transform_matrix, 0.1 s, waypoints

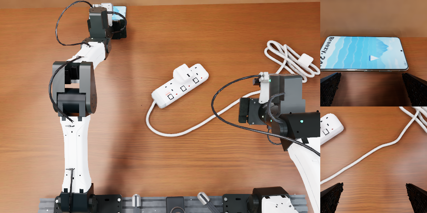R 268 -246 164, 49 -4 -87, -4 -100 2, 88. L 676 227 13, 82 -2 -57, -3 -100 0, 88. Camera 20 20 873, 33 2 -94, -1 -100 -2
right matrix: 0.873 -0.038 0.486 0.268 -0.024 -0.999 -0.035 -0.246 0.487 0.019 -0.873 0.164; gripper: 0.088
left matrix: 0.569 -0.031 0.822 0.676 -0.020 -1.000 -0.024 0.227 0.822 -0.002 -0.569 0.013; gripper: 0.088

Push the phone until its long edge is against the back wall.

right matrix: 0.871 -0.040 0.489 0.267 -0.025 -0.999 -0.038 -0.246 0.490 0.021 -0.871 0.164
left matrix: 0.570 0.020 0.822 0.682 0.009 -1.000 0.018 0.245 0.822 -0.002 -0.570 0.005
